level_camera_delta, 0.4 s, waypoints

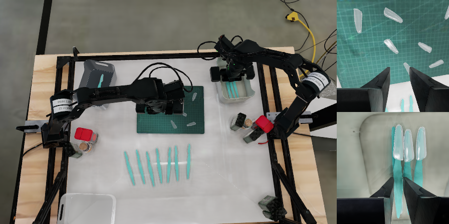R 270 994 412, 0 100 -4, 100 0 8, 11. L -13 932 255, 19 98 0, 98 -19 -7, 24. Camera 1017, 1 97 26, 100 -1 0

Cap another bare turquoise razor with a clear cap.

R500500500500500500489 L509537517491426521500
